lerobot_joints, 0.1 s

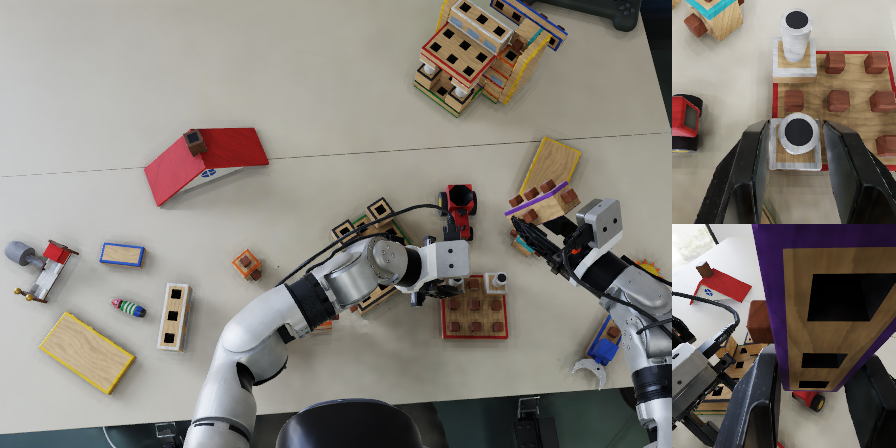R joints 7 -88 -1 4 91 10 40, 316 -256 174, 77 58 -27, 53 -81 -25, 31. L joints -72 3 -60 32 -32 34 -39, 266 -179 52, -6 -75 -66, -100 8 0, 30. Camera 69 12 950, 31 -2 -95, -8 -100 0
{"right_j1.pos": 6.6, "right_j2.pos": -88.1, "right_j3.pos": -1.4, "right_j4.pos": 4.0, "right_j5.pos": 90.5, "right_j6.pos": 10.0, "right_j7.pos": 40.0, "right_grip.pos": 38, "left_j1.pos": -72.1, "left_j2.pos": 2.9, "left_j3.pos": -60.2, "left_j4.pos": 31.7, "left_j5.pos": -31.5, "left_j6.pos": 34.3, "left_j7.pos": -38.9, "left_grip.pos": 36}

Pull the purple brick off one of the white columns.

{"right_j1.pos": 6.6, "right_j2.pos": -88.1, "right_j3.pos": -1.4, "right_j4.pos": 4.0, "right_j5.pos": 90.5, "right_j6.pos": 10.0, "right_j7.pos": 40.0, "right_grip.pos": 21, "left_j1.pos": -71.9, "left_j2.pos": 5.3, "left_j3.pos": -59.5, "left_j4.pos": 27.8, "left_j5.pos": -32.3, "left_j6.pos": 36.3, "left_j7.pos": -38.9, "left_grip.pos": 37}
